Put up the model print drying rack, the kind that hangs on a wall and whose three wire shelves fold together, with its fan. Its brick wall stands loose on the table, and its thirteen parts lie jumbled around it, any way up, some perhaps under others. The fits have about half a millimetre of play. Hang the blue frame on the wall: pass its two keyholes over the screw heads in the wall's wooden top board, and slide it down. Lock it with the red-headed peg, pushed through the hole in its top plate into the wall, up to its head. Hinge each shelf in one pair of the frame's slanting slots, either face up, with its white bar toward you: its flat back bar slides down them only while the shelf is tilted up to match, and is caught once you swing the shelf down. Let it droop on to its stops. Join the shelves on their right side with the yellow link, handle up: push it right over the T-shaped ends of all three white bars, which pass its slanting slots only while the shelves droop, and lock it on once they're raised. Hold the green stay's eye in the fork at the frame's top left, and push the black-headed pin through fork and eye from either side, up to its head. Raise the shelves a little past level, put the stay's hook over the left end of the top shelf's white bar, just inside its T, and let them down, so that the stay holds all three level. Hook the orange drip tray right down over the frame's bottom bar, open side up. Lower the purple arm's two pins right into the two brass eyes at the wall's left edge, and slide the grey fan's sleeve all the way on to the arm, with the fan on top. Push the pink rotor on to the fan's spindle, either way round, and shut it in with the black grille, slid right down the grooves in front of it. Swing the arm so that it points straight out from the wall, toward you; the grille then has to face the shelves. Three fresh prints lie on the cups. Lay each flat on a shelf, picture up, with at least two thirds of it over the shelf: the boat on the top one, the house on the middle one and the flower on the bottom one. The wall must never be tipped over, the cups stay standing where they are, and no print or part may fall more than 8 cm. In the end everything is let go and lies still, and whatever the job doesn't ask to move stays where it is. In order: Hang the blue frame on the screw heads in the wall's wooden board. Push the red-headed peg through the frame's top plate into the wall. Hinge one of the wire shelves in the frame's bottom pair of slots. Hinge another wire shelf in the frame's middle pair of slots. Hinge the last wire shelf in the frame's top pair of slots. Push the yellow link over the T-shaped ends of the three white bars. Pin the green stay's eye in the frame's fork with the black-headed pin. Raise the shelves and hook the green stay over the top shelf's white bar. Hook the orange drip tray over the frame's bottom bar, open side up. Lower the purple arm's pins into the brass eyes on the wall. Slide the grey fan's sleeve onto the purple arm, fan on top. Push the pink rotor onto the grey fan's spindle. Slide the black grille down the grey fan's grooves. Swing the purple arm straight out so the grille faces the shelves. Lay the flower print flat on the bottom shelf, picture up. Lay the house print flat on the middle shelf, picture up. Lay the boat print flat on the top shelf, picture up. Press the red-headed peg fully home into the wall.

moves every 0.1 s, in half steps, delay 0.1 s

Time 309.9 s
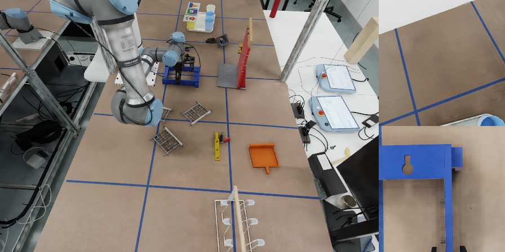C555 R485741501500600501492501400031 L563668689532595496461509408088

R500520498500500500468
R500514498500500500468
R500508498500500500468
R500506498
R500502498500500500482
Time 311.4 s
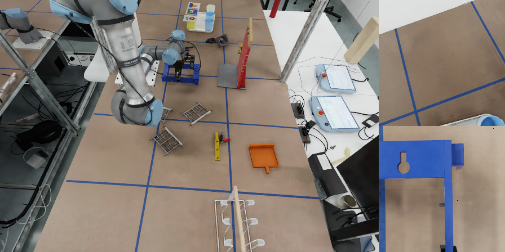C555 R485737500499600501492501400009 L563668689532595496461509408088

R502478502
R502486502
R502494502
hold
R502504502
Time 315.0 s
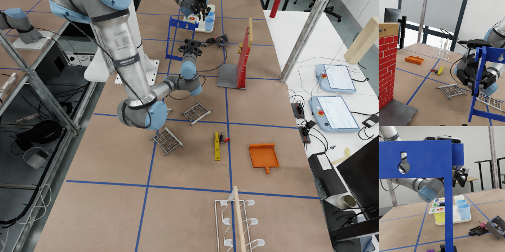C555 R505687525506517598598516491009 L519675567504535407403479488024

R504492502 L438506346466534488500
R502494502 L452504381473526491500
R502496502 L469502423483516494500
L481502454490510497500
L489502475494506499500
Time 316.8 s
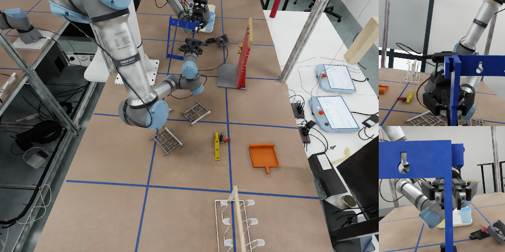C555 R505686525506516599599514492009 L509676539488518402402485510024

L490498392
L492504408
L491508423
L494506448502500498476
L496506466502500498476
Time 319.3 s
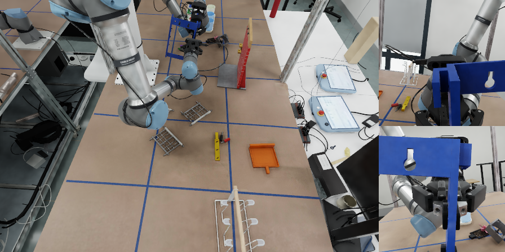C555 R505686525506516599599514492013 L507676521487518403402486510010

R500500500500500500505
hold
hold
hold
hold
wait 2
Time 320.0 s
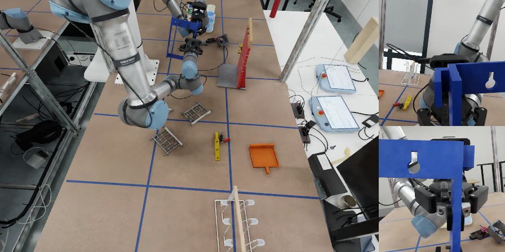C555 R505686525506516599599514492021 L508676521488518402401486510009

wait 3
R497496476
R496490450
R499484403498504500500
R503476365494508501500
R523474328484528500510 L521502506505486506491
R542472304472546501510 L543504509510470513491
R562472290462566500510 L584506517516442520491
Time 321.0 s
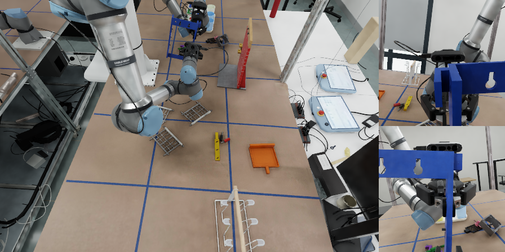C555 R506684510510519598598515487021 L508675522489519402401486508009

R576472282454578501510 L615508523521420528491
R579474290452580501500 L643510532525402527491
R578476298452580501500 L659512538527392527491
R567480329458568501500 L670514545529384521491
R556482357464556500500 L677514548530380515491
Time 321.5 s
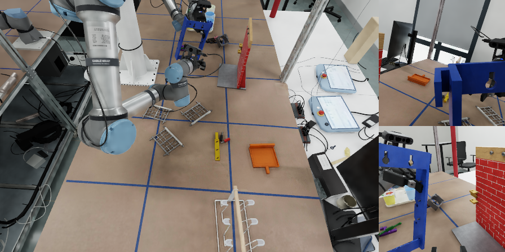C555 R517681479544540581586508449031 L526676524526530408409475466009

R537486401476538499500 L683512552530380503491
R523490437484524500500 L685510553532378494491
R512492466492514499500 L689506553532382480491
R506494483496506500500 L691504553535386472491
R503496492 L672500543531406468491
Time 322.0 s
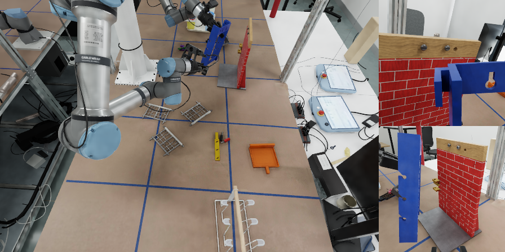C555 R522680465558549565574501433031 L555679531573543446448483416009

R502496496 L653500533527426471491
L619498519518452478491
L591498508512470485491
L567496502507484491491
L546498499504492496491
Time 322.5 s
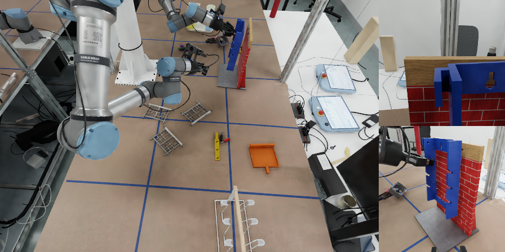C555 R523679464559550564573501432031 L576679536591537481480499402009

L530498499
L522500499
L514500498
L508500499
L506500499
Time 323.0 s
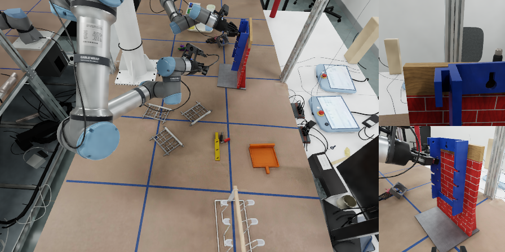C555 R523679464559550564574501432031 L580679536592535484483500401009

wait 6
L496500500
L492500503
L491498507
L491496513504498500491
L492496517
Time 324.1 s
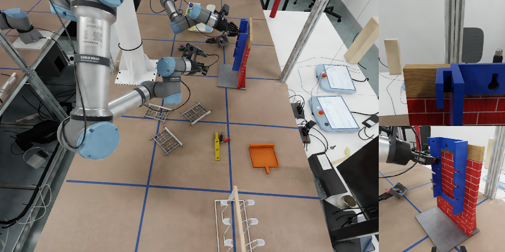C555 R523679464559550564574501432031 L581679536592535484483500401009

L494496519506498497491
L496496515
L495498511
L497500506
L496502502
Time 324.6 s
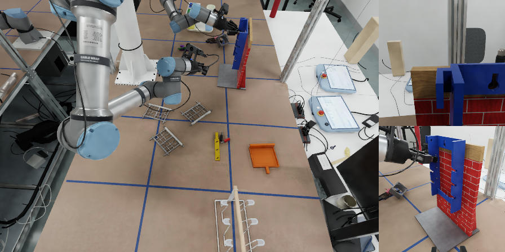C555 R523679464559550564574501432031 L581678538593535486484502401009

L496502500
L496502500
L496502500
L496502500
hold
hold
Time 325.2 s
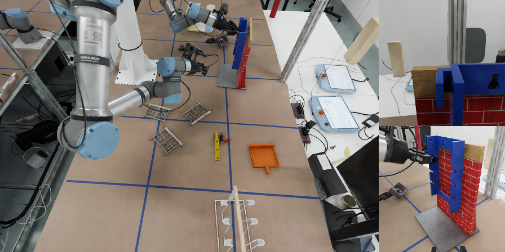C555 R523679464559550564574501432031 L580678538593535486484503401009

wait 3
L502502500500498502491
L500502500498498504491
L502502500
L504500498
L508498499
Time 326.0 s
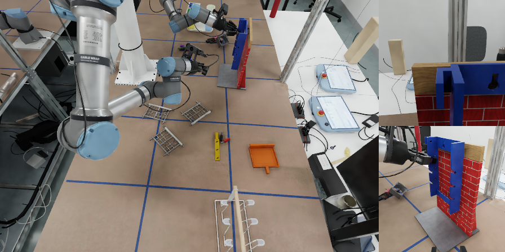C555 R523679464559550564574501432031 L580679539592536487485503401009

L510498499
L510498499
L510500499
L508500499
L508500499
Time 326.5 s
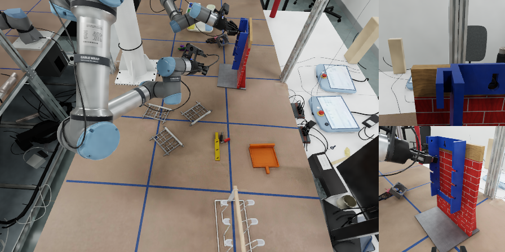C555 R523679464559550564574501432031 L581678538592536487485502401009

L510500499
L510500501
L510500501
L510500501
L510500499
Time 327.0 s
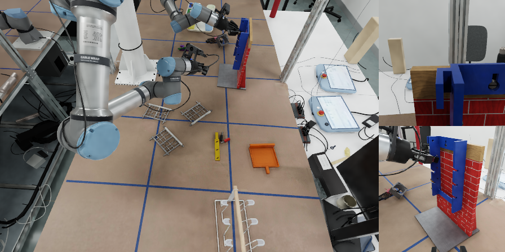C555 R523679464559550564574501432031 L582678538592536487485502401009

L510500499
L508502499
L506504499
L504506500
L502508500
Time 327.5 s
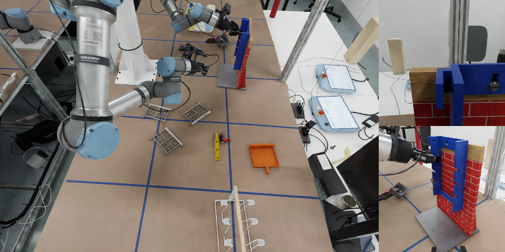C555 R523679464559550564574501432031 L583678538592536487485502401009

L500510500
L500510500
L500510500
L500510500
L498510500
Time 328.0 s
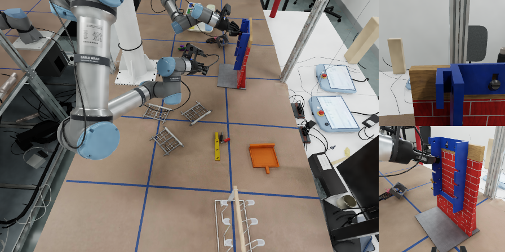C555 R523679464559550564574501432031 L583679538592536487485502401009

L498510500
L498510500
L498512500
L498512500
L498512500
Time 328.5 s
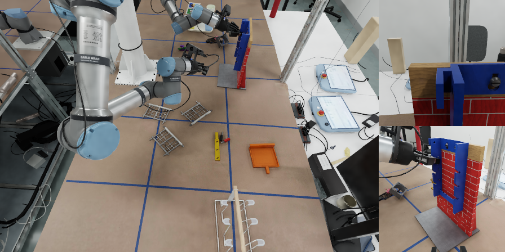C555 R523679464559550564574501432031 L583680538592536487485502401009

L500500500
L500500500
hold
hold
hold
hold
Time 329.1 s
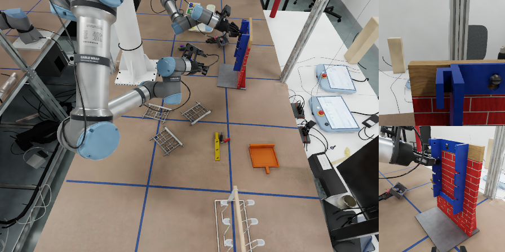C555 R523679464559550564574501432031 L583681538592536487485502401009

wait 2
L500500500
L500502500
L500504500
L500506500
L500506500
L500506500
L500506500
L500506500
L500506500
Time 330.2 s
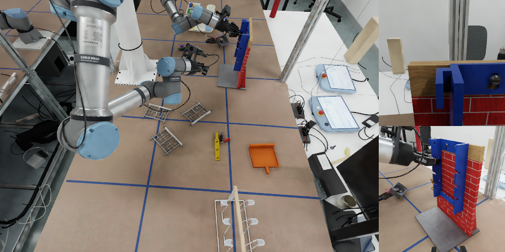C555 R523679464559550564574501432031 L583681538592536486485502401009

hold
hold
hold
hold
hold
R508518479495504507500 L498498500498500500514
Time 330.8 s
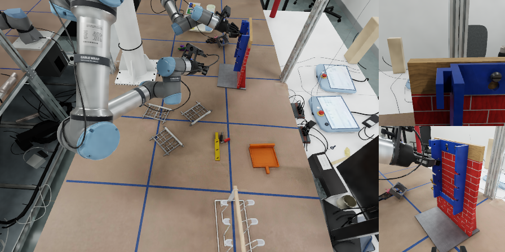C555 R523679464559550564574501432031 L583681538592536487485502401009

R517534458489506513500 L498498500498500500512
R533566418479512525500 L498498500498500500512
R545594384470514536500 L498498500500500500512
R557618351463518546500 L478490504500500500508
R565634328458522553500 L457484509
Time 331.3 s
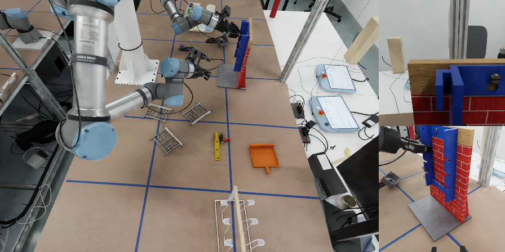C555 R526686456556559558571502430031 L583681538592536486485501401022

R569642315456524557500 L447482512
R571646309454526560500 L443480515
R572648305453526562500 L446482518502504500500
R572648305453526562500 L450486522502506502500
R572646305453526562500 L453488528502512502500
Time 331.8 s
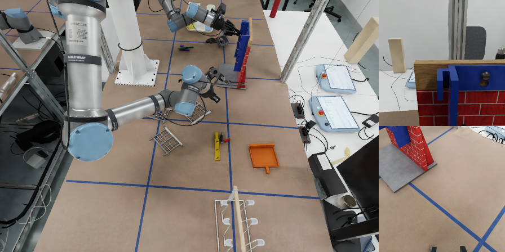C555 R536708429541585535561503421031 L576678539592536486484501401021

R570644305453524562500 L455492533502516502500
R566632319456522555500 L454496541502520504500
R560620336462520551500 L455496549502524504500
R548594370469518542500 L453500566505534506500
R537574399476514533500 L451504580505542506500
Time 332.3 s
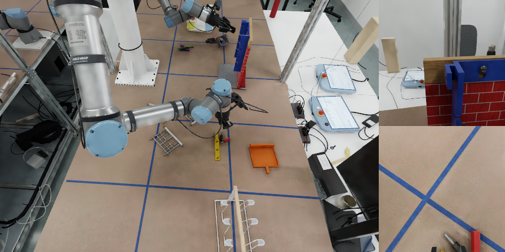C555 R547729401515598509550500414031 L569677544590538478476502403021

R523548435484510522500 L446504605507556507500
R514528462491506513500 L438506624507566507500
R508514481495502507500 L423508652507582509500
R505506491 L409508675509594511500
R504502496 L403508686509600511500
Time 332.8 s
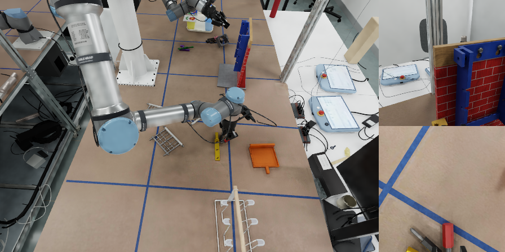C555 R550736391504600500546498411031 L560678560578542454448502415021

L397508691509602511500
L407506670507590509500
L418510648507576509500
L444506605505552506500
L464506571504532504500
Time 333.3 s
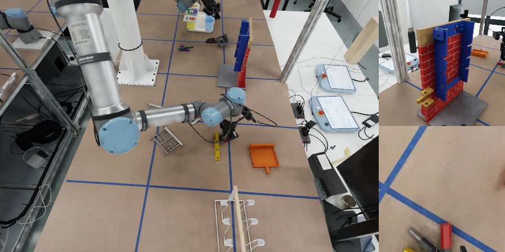C555 R551736390504600499546497411031 L547679585545548425414500449021

L482504540502518502500
L493504523502508502500
L497504512
L501504508
L503502506
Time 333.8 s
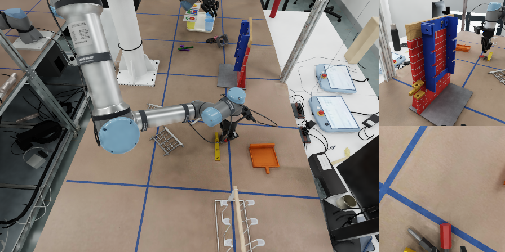C555 R551736390504600499546497411031 L543680591536550421409500458021

L502502504
hold
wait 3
R507512505
R515524510498500504500
R519534512
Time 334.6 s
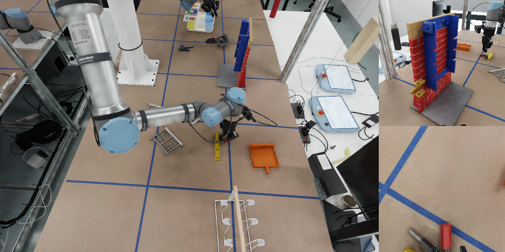C555 R551736390504600499546497411031 L544680592536550421409500458021

R522542516
R518540514
R513536511498498504500
R509532507
R507528505
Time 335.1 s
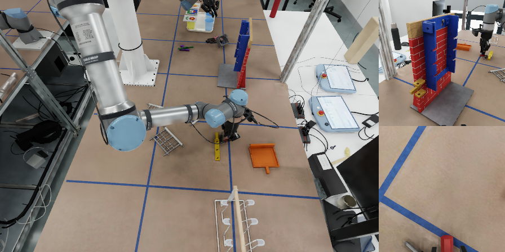C555 R553742392502600499546498411031 L544680592536550421409500458021

R504526504
R502526502
R500520502500500500468
R500516502500500500468
R500510502500500500468
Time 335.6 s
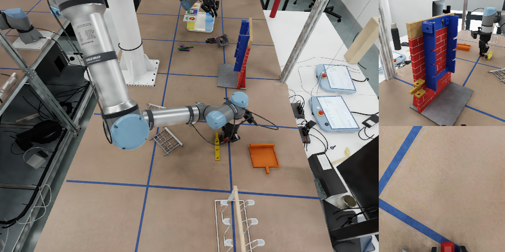C555 R554745392501600498547498412031 L544680592536550421409500458021

R500506502
R500504502500500500483
R500504502500500500484
R500504502500500500484
R500504502500500500484
R500504502
R498504502
R498504502
R498504502
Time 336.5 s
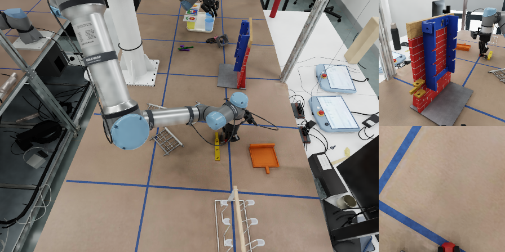C555 R554746392502600498547498412016 L543680592536550421409500458021

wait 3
R498502502
hold
hold
R498486502
R498470502
R498442502
R500418498
R500430498
R500448498
R500470498
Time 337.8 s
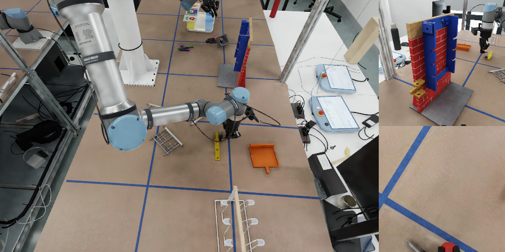C555 R554738392502600498547498412016 L543680592536550421409500458021

R500484500
R500494500
hold
R500504500
R500506500
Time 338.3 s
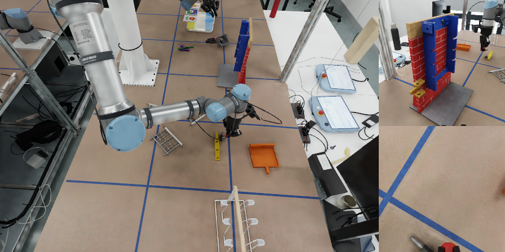C555 R554734392502600498547498412016 L543680592536550421409500458021

R500506500
R500506500
R500506500
hold
hold
hold
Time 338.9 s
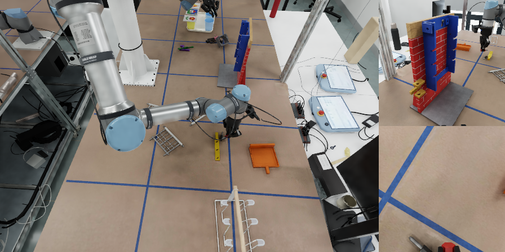C555 R554735392502600498547498412016 L544680592536550421409500458021

hold
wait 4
R483480510500490502490
R468462518500480502490
R430456540500458502490
R396456556500440504490
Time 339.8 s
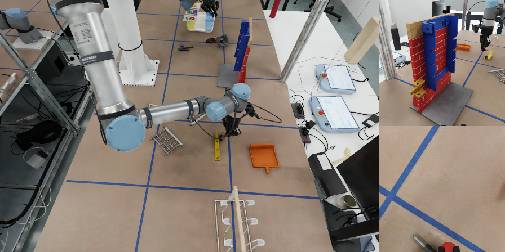C555 R553733393501600498550498413016 L544680592536550421409500458021

R373490571502428504490
R362522576502422504490
R377554566502432504490
R398574556502442502490
R430574538502460502490
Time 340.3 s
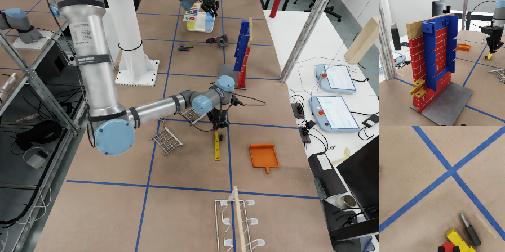C555 R536733403500600499576500435016 L544680592536550421409500458021

R455570525502474502490
R473558513502486500490
R484550504500494500490
R492538499
R496530496
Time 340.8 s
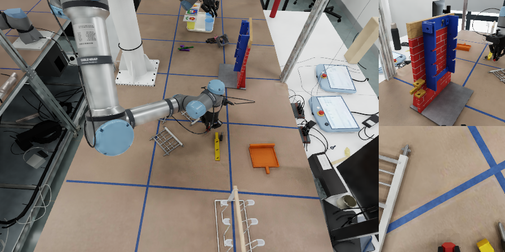C555 R529742408500600501585501447016 L544680592536550421409500458021

R498520496
R498514496
R498508498
R500506498
R500504498
